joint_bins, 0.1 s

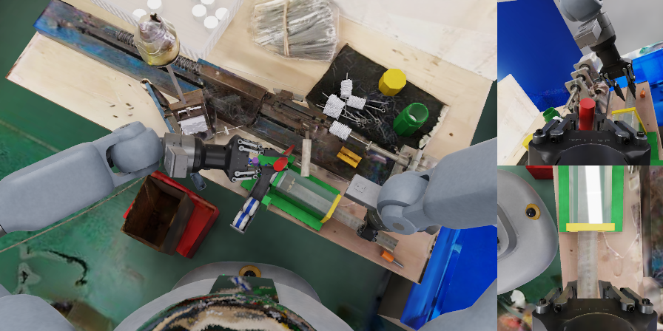R joints -125 -58 38 124 94 -20 13, 255 -261 76, -1 -2 -100, 89 -45 0, 30. L joints 22 -36 42 -105 -17 -18 28, 354 -62 217, 6 -95 -29, -86 9 -49, 26. Camera 116 -6 1044, 27 2 -96, 7 -100 0

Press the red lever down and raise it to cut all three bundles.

127 126 131 127 131 127 129 36 128 128 128 128 128 128 128 61
